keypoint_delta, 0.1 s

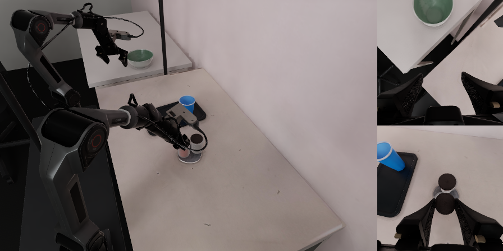R -20 615 574, 48 81 33, 58 -1 -81, 44. L -340 558 1029, 10 95 30, 95 0 -31, 94. Camera 702, 0 69 73, 100 0 0

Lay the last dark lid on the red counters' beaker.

R499498503507498492493499515 L500500500504500499496500501
